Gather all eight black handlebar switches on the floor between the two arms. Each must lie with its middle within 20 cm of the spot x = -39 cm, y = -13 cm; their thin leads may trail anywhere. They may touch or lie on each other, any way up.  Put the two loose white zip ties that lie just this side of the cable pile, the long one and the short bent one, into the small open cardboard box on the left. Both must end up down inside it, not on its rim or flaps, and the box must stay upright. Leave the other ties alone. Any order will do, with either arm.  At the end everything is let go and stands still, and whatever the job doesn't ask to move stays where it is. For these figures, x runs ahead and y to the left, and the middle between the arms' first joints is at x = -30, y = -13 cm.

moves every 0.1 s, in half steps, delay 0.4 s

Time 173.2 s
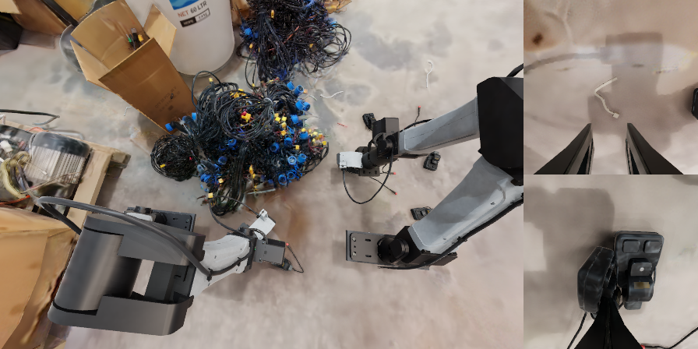C576 R587675298500600509504491600000 L485670232498600500582502443031

R497514442483500500500 L488530501502458499500
R497516442483500500500 L482528503501472502500
R497514442483500500500 L466538508503482508500
R497514442483500500500 L473536508503490508500
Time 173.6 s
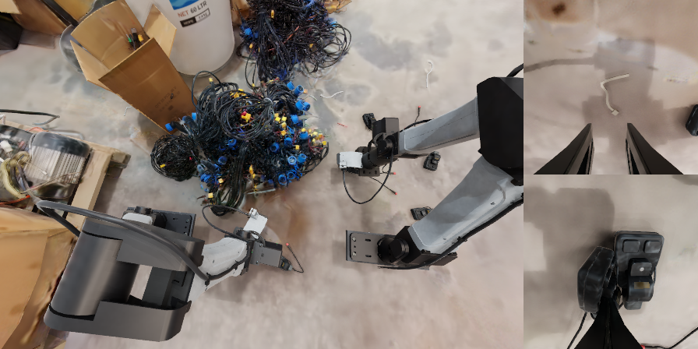C576 R587675298500600509504491600000 L484671230499600500595501467031

R498514444483500500500 L472540509503494508500
R498514444483500500500 L474534509503496508500
R498514444483500500500 L482522509
R497514442483500500500 L483516508
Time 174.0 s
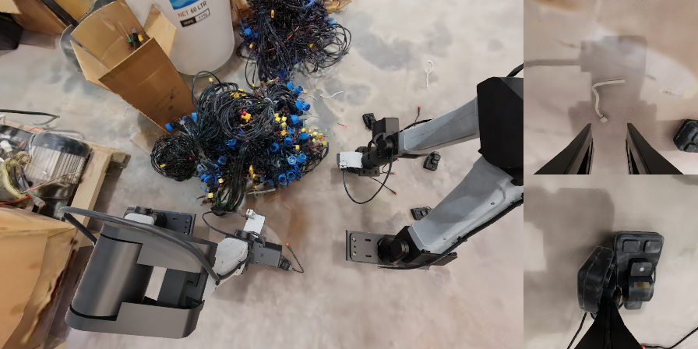C576 R587675298500600509504491600000 L485676229501600499597499477031

R497516442483500500500 L488516507
R497514442483500500500 L488518507
R497514442483500500500 L489518506
R497514442483500500500 L492518506
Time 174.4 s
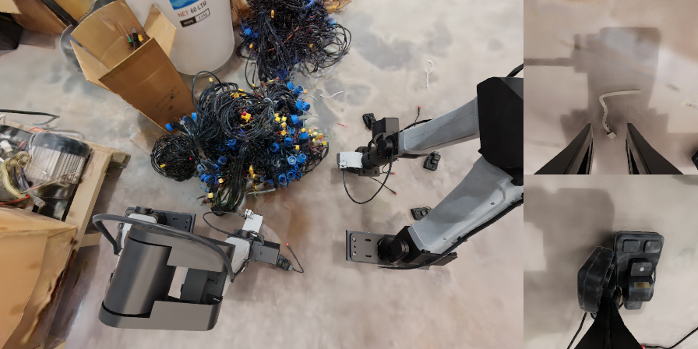C576 R587675298500600509504491600000 L483681230499600499598501478031

R498514444483500500500 L494512505
R498514444483500500500 L494512505
R498514444483500500500 L494512505
R497514442483500500500 L494512505
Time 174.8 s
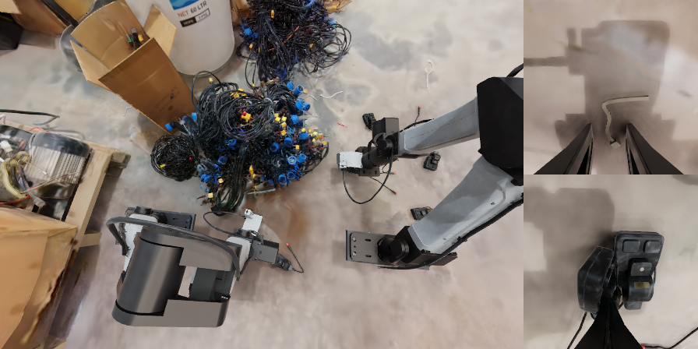C576 R587675298500600509504491600000 L483683230499600499598501478031

R497516442483500500500 L494512505
R497514442483500500500 L494512505
R497514442483500500500 L494512505
R498514444483500500500 L494512505
R498514444483500500500 L494512505503498500469
R497514442483500500500 L494512505503498500469
R500500500500500500500 L500500500500500500500
L500500500500500500504
R501502494 L500498500
R500502490
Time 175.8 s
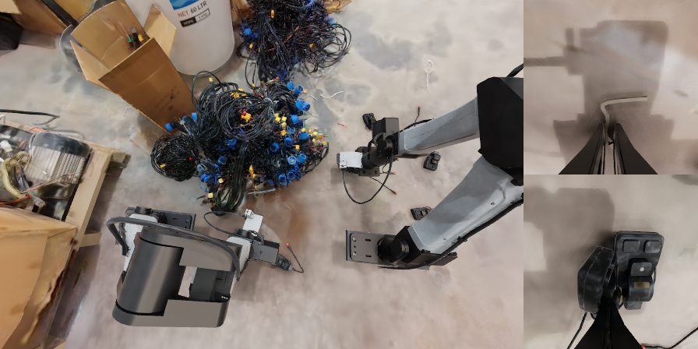C576 R587675298500600509504491600000 L483683230500600499598500478010

R500502490 L495500504
R500502490 L495500504
R500502490 L495500504
R500502490 L495500504
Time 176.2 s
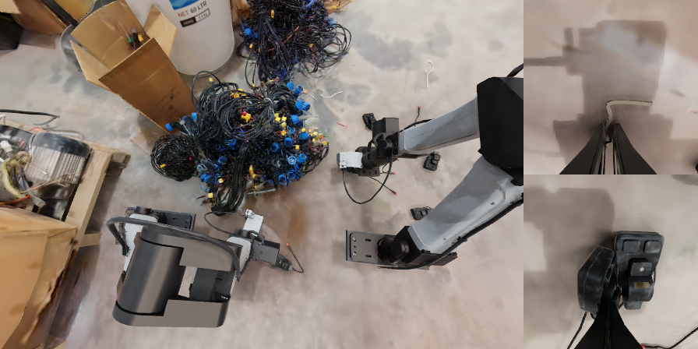C576 R587675298500600509504491600000 L484683230500600499598500478010

R500502490 L494502502
R500502490 L494502502
R500502490 L494502502
R500502490 L494502502
R500502490 L494516502501500502490
R500502490 L494518502501500502490
R500502490 L494518502501500502493
R500502490 L494518502501500502493
R500502490 L494518502501500502493
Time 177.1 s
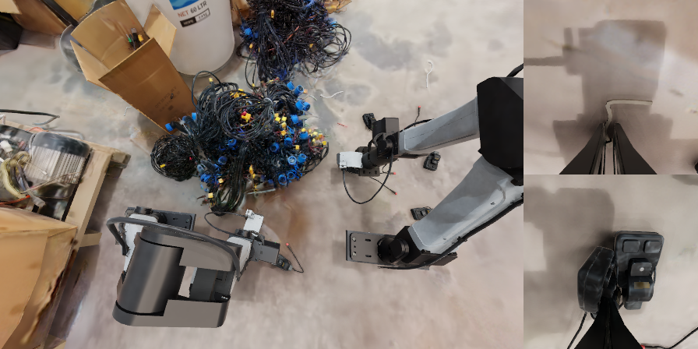C576 R587675298500600509504491600000 L484683229500600499598499478009

R500502490 L494518502
R500502493 L494512502
R500502493 L494506502
R500502493 L494500502
R501502494 L500500500
R500502493
R500502493 L500498500
R501502494 L503496500
R500502493 L503494500
R499502496 L503494500
R501502494 L503494500
R499502496 L503494500
R499502496 L503494500
R499502496 L503494500
R499502496 L503494500
R499502496 L504494499
R499502496 L506494498
R499502496 L507494500
R499502496 L507494500
R499502496 L507496500
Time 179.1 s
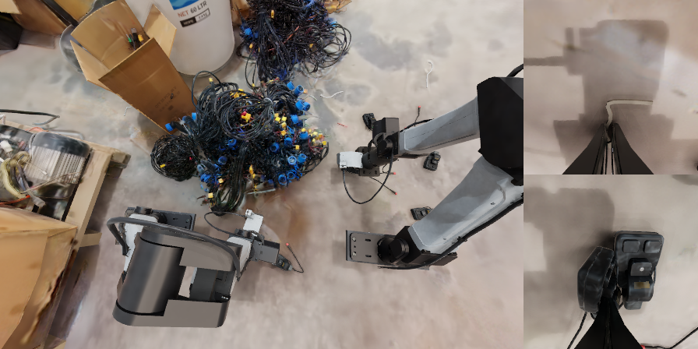C576 R587675298500600509504491600000 L484683230499600499598500478008

R499502496 L509496498
R499502496 L509496498
R499500496 L507496500
R499502496 L507498500
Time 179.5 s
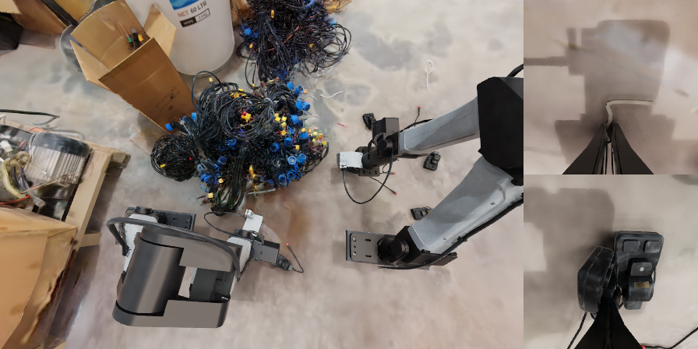C576 R587675298500600509504491600000 L483683230499600499598501478008

R499502496 L504500499
R499502496
R499502496
R499502496
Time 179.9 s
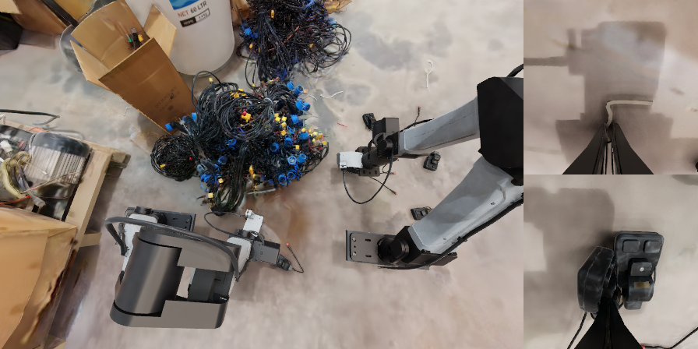C576 R587675298500600509504491600000 L484682229500600499598500478008

R499484496 L500476500
R499468496 L498450501
R496454495494500499526 L503426500
R493440510497500500526 L498420501
R490440527502500499540 L491422504
R489442543503502498540 L486424505
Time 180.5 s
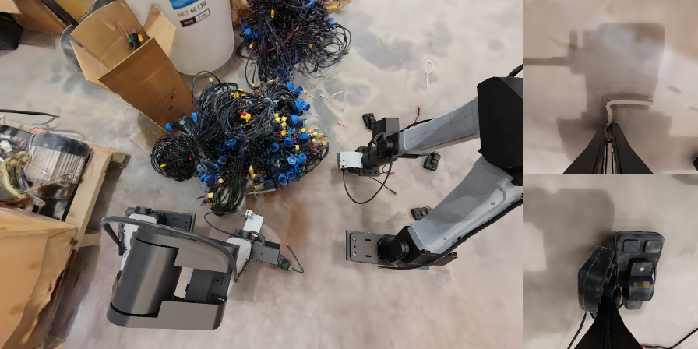C576 R587675297500600507504493600000 L484680229499600499598500478008

R490456547509500498527 L488426507
R492466546513500498508 L492424506
R495472544513500498500 L496424508
R495474541513500498500 L504420509
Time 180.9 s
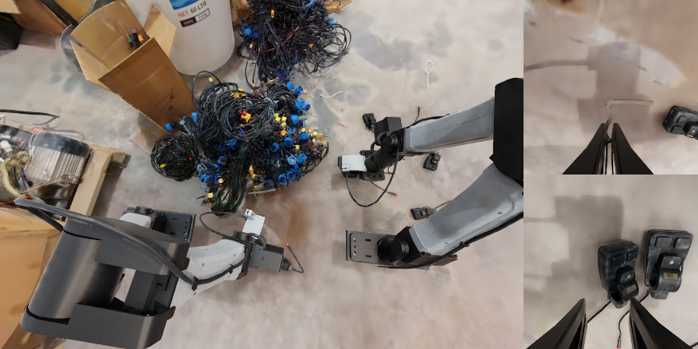C576 R586669290499600495504505600049 L486666229501600499598499478008

R495474541513500498500 L508420517501502494493
R495474541513498498500 L504422522501504494493
R496478535512500499500 L503424530502504496493
R500488520506500498500 L502424536504506495493
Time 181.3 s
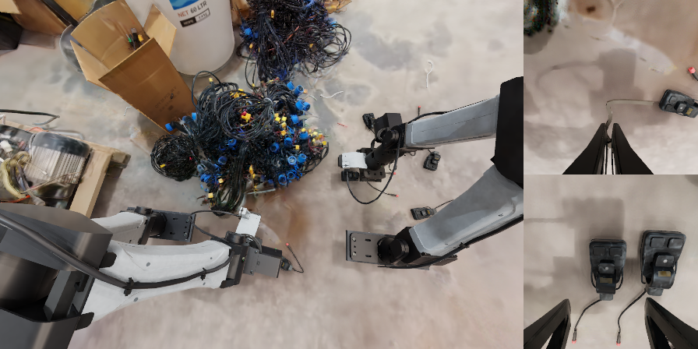C576 R586668291499600493505507600066 L483652230498600499598501478008

R501496504 L501424539504508495493
L501424539504508495493
L501426539505508496493
L500426540505508496493
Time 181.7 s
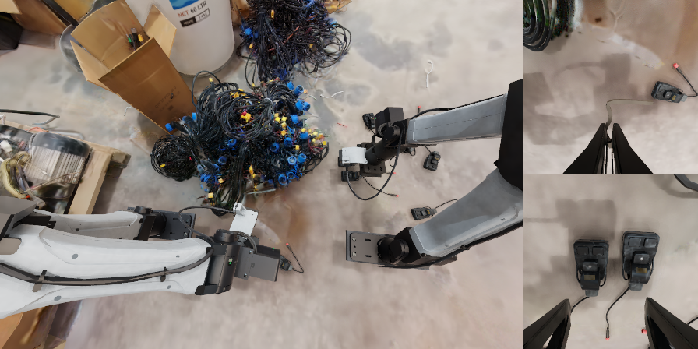C576 R585665296499600499505501600066 L481636233500600500598500478008

L500426540505510496493
L501426542504510495493
L501426542504510495493
L498426541505510496493
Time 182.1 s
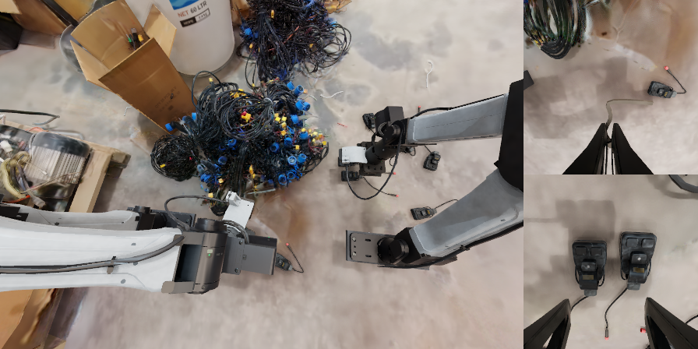C576 R585665296499600499505501600066 L480623238500600501597500476008

L498424541505510494493
L500424540506510491493
L499424543508510487493
L498424544509510486493
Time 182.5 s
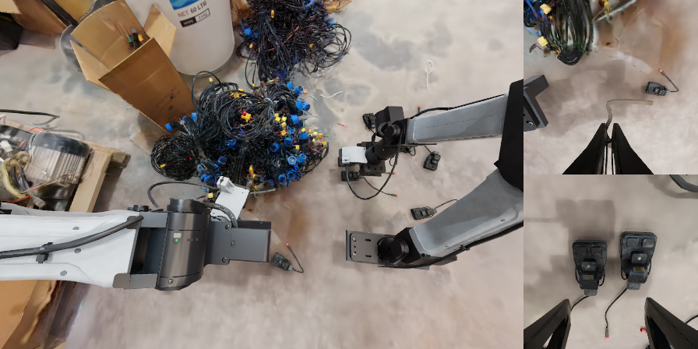C576 R585665296499600499505501600066 L478612244502600502597499474008

L495426546511510482493
L494428549513510480493
L487436557516512481493
L485442564518512481493
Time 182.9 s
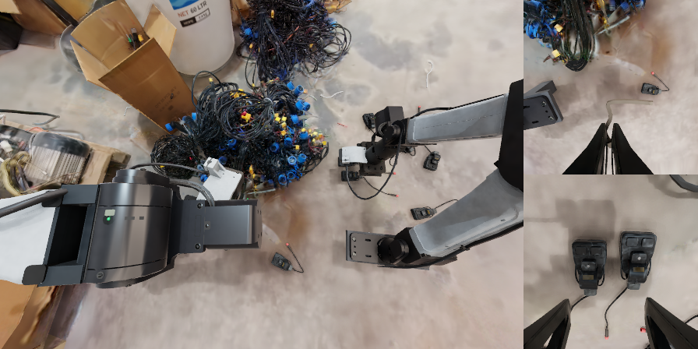C576 R585665296500600499505501600066 L477599249507600505596495472008

L479458573520514490493
L474470579522516499493
L468484581519518508493
L464492582517520512493
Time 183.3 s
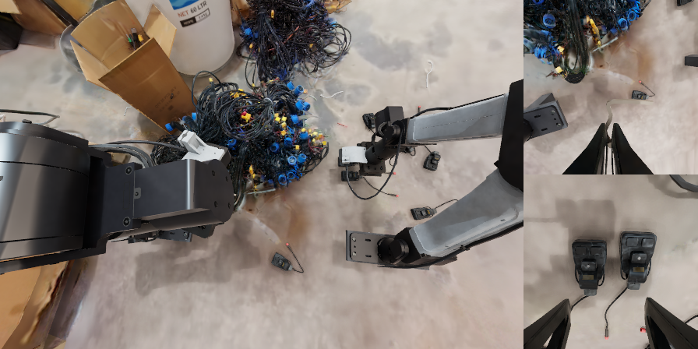C576 R585665296500600499505501600066 L475586258521597511594483470008

L460496580515520514493
L457498577514522515493
L454498572512522516493
L453500570510522517493
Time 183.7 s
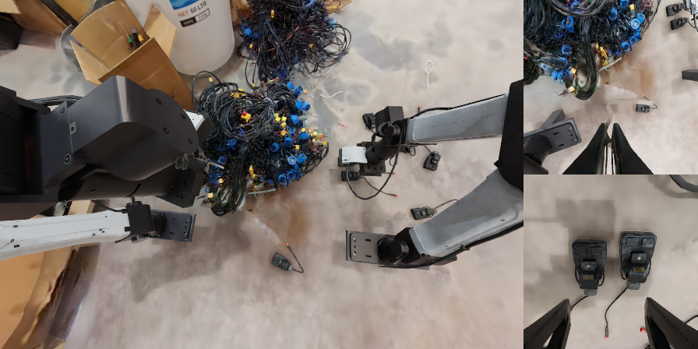C576 R585665296500600499505501600066 L471582269523596518593484467008

L451500569508524517493
L451502569505524516493
L453504567501524514493
L455508566500524513493
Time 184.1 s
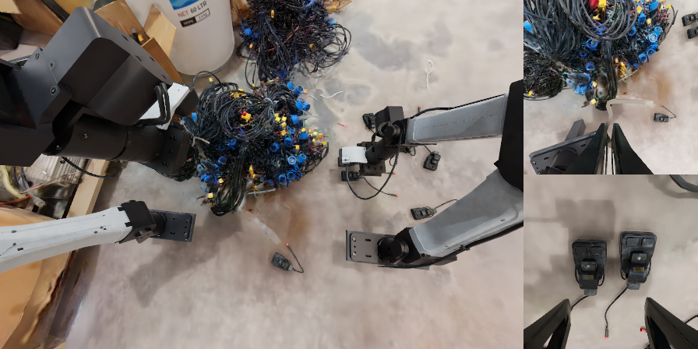C576 R585665296500600499505501600066 L462581282518595524593492463008

L455506566497526510493
L457506567497526510493
L460504570499526506493
L458506571500526503493
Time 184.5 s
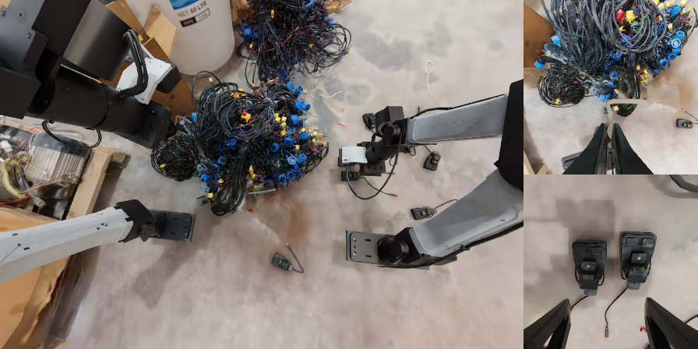C576 R585665296500600499505501600066 L452581293511596527591501460008

L457504572501526502493
L458506571503526500493
L459506573504526499493
L458506574506524498493
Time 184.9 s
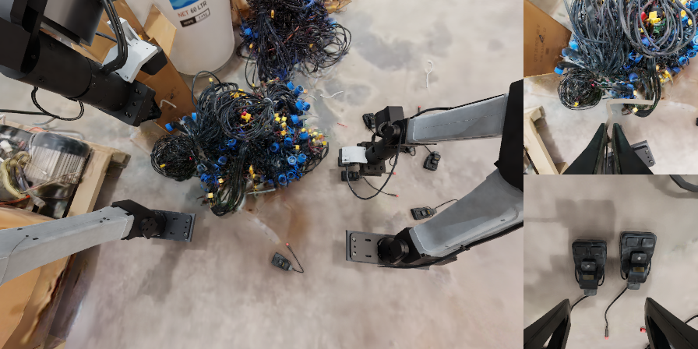C576 R585665296500600499505501600066 L443581303507596526589506455008

L456506575506524498493
L455506573506522498493
L455506573506522498493
L455508573508522497493
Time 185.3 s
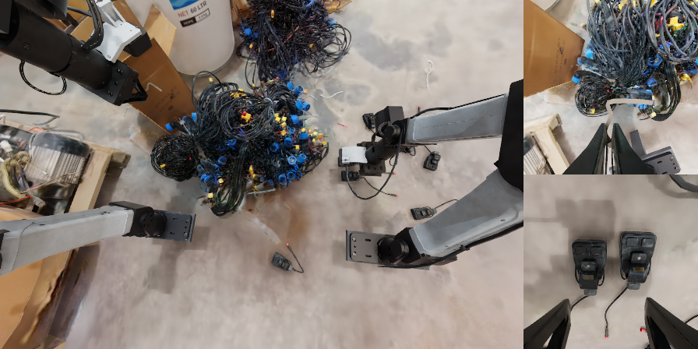C576 R585665296500600499505501600066 L433581314507596528586509450008

L455508576508522497493
L453508575508522497493
L453510577508522497493
L452510576509520496493
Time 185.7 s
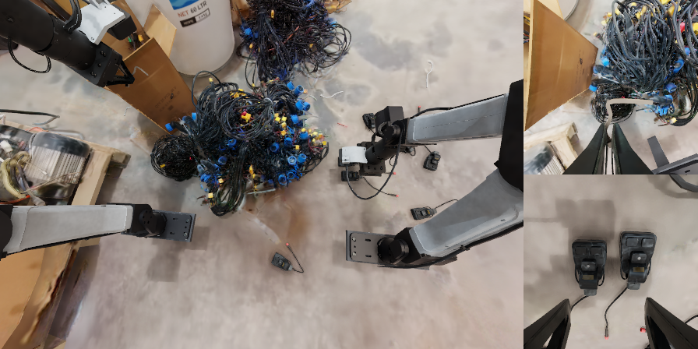C576 R585665296500600499505501600066 L424581325508594532583512445008

L451510579509520496493
L452510576509520496493
L450512577509520496493
L450512577509520496493
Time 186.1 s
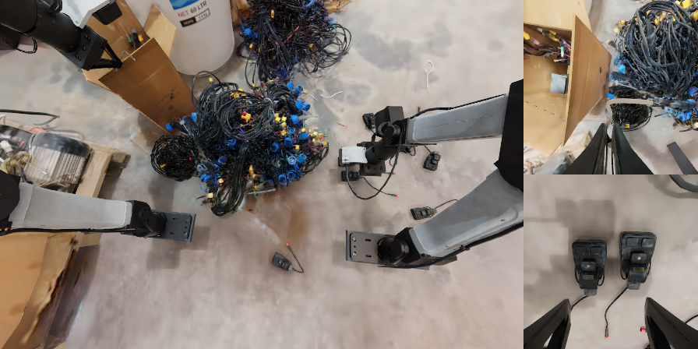C576 R585665296500600499505501600066 L415581336509593536579515441008

L449512578509518496493
L452514573508518497493
L467518549504514495493
L474520542504514495493
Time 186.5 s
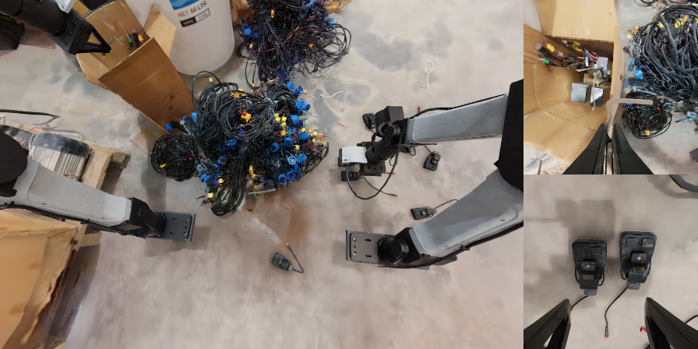C576 R585665296500600499505501600066 L405581349511591540575519437008

L476518538502512493493
L474518539502512493493
L476522535501510494493
L485522526500508493493
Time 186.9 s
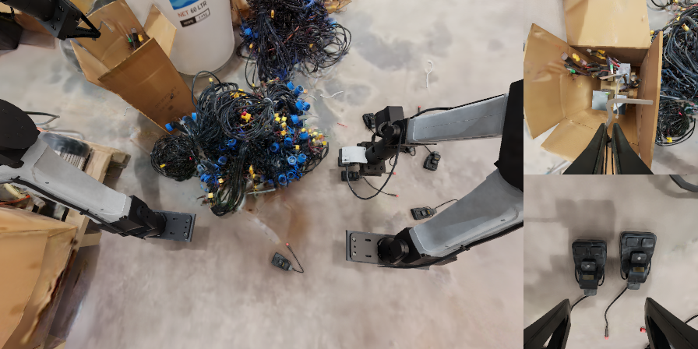C576 R585665296500600499505501600066 L399581357512589543572522435008

L488522521500508493493
L487520520500508493493
L484522522500508493493
L484526522500506493493
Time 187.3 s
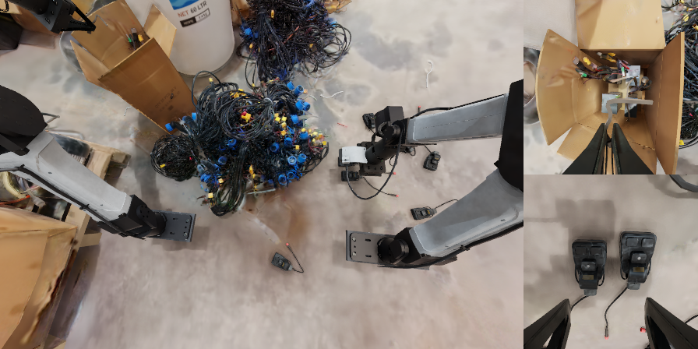C576 R585665296500600499505501600066 L395580362513588545570524433008

L484526522500506493493
L487526520498506494493
L490524517498506494493
L494524512498506494493
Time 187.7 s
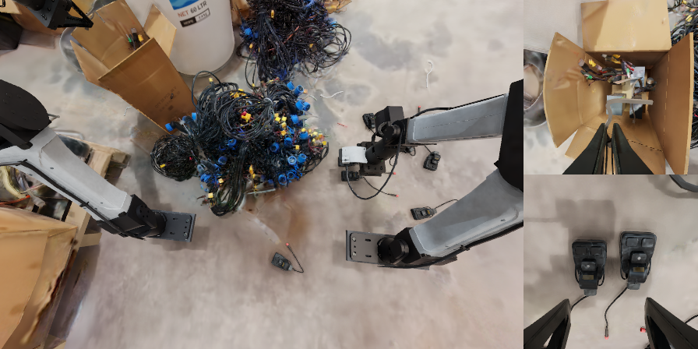C576 R585665296500600499505501600066 L394580364513588546569525432008

L494526509497506492493
L494524509497504492493
L494524509497504492493
L494526509497504492493
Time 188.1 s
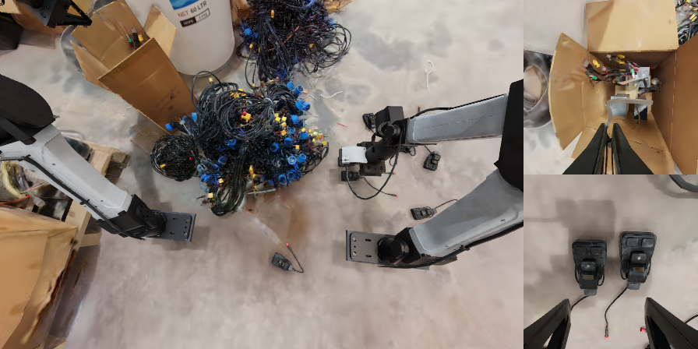C576 R585665296500600499505501600066 L392580366513588547568526432008

L496524505498504494493
L500514503
L503504500
L503506500
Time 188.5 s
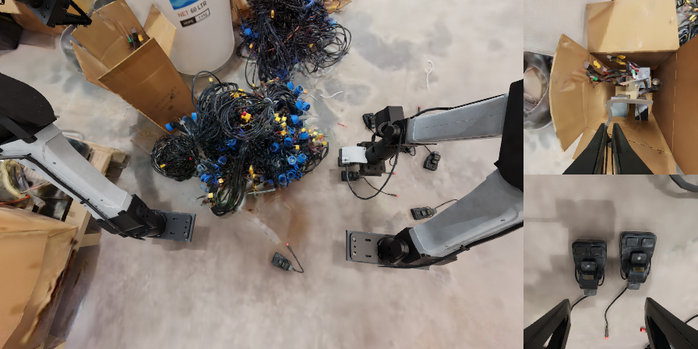C576 R585665296500600499505501600066 L392581367514588546568525431008

L500506500
L499506498
L499504498
hold
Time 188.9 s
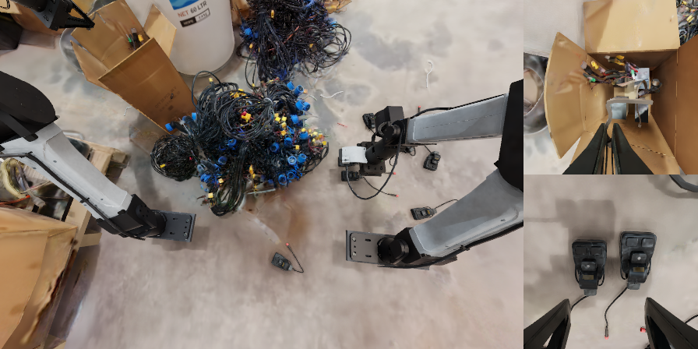C576 R585665296500600499505501600066 L392582367517587546567524430008

hold
hold
R489512486503504500500 L497522502494498502493
R477524470503506500500 L495546504489498506493
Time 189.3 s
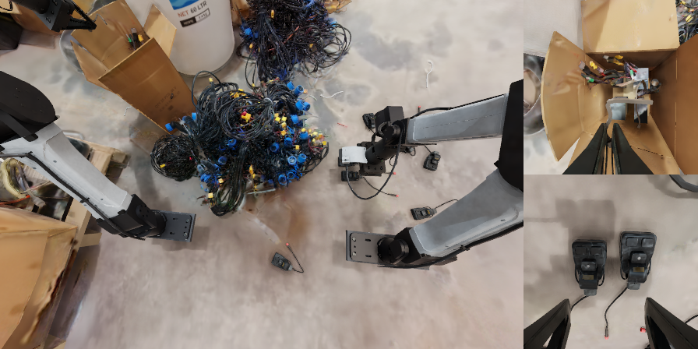C576 R585665296500600499505501600066 L392583367518587545567523430008

R473546450498508501494 L490568510483498508493
R474560442494512499494 L485586514478496511493
R487574452493512500500 L479592518478498514493
R495586449487510500500 L477588520479498516493
R503580453486506501500 L482580519482500516493
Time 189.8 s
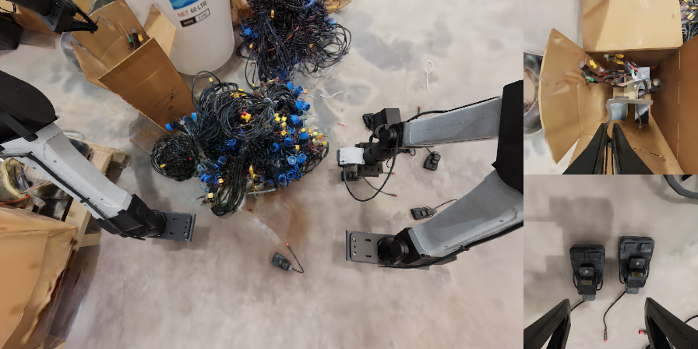C576 R582667295500600503504497600063 L391587368517589543568522430008

R502568456486504501500 L483572520486500518493
R503546463487504500500 L486566518487500520493
R501528472490504500500 L487568512487500520493
R502518479494504499500 L489578506483502518493
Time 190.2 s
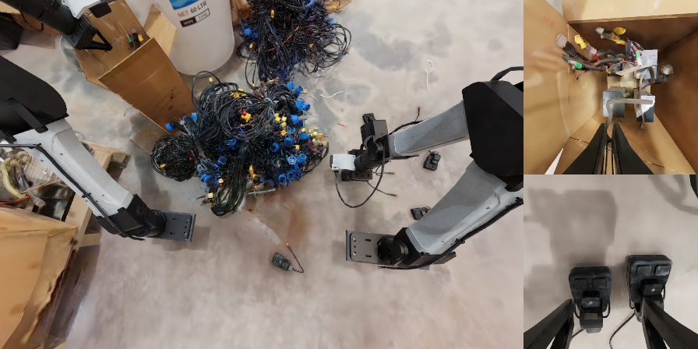C576 R580675294500600505508495600061 L387602369513594532568515429008

R501516482 L490588497480500517493
R501516482 L492592493479500516493
R500516480494502499500 L494588492479500516493
R500514480494502499460 L495572494482502513493
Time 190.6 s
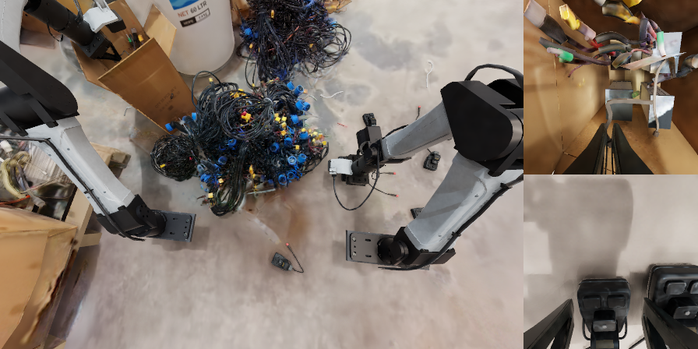C576 R580680291500600501508499600061 L384612371506596527568516428008

R501510484496500501460 L496558495485502514493
R500506487496500501460 L500538497490502510493
R500506487497500500460 L502524499493502508493
R502506489497500500460 L504516499494502505493
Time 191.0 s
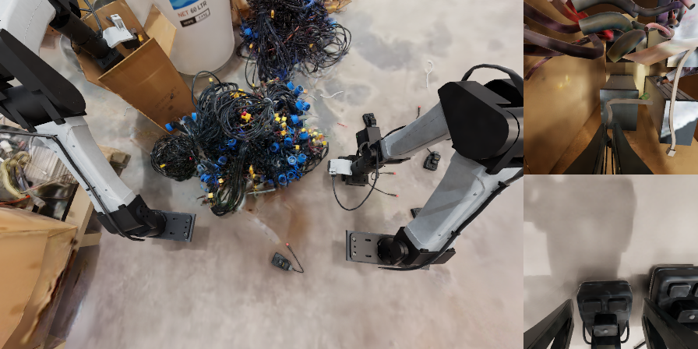C576 R580681290500600501509499600051 L383625370501598519567513427008

R502504489 L506516501494502505493
R502504489 L506514501494502505515
R502504489 L506510501496502505515
R502504489 L505500506499502506512
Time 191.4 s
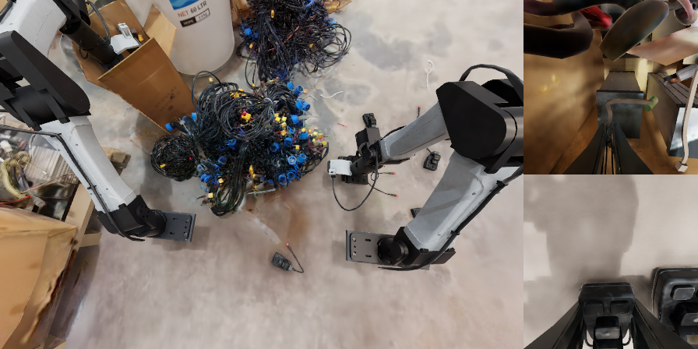C576 R580682290500600501509499600041 L382629370498599516567513427008

R502504489 L502494503
R502504489 L500494503
R502504489 L497496502
R502504489
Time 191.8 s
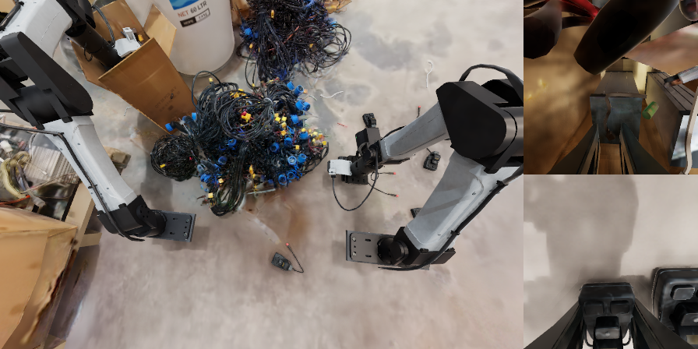C576 R580682290500600501509499600041 L382632370497599513566512426021

R502504489
R502504489 L504476502505500496500
R502504489 L508454501510500493500
R502504489 L511428504514500489500
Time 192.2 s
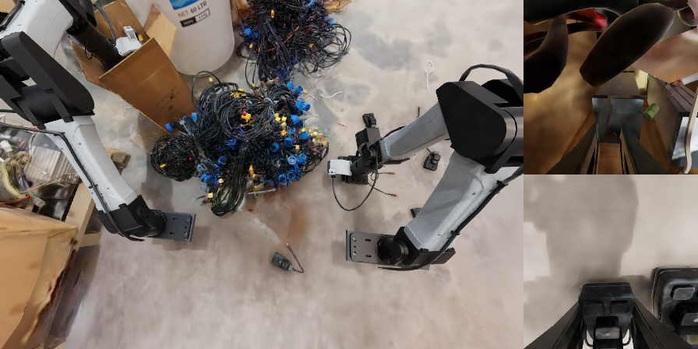C576 R580682290500600501509499600041 L382631370495599514566513426022

R502504489 L515402506522500486500
R502504489 L515376514529500486500
R502504489 L518360514532502486500
R502504489 L516356511532500486500
